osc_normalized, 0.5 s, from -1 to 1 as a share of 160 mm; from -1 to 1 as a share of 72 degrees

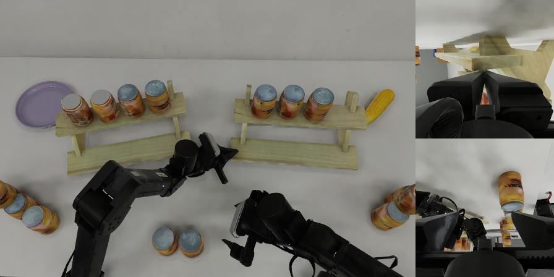R 153 -66 136, 25 64 -72, -93 36 0, 85. L 388 -81 52, 42 -87 -26, 90 43 1, 0. Camera -10 -17 892, 47 2 -88, 2 -100 -1

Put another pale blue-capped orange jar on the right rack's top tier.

[-0.302, 0.310, -0.140, 0.000, 0.007, 0.046, -0.94, -0.002, -0.001, 0.000, 0.000, 0.000, 0.000, 1.00]
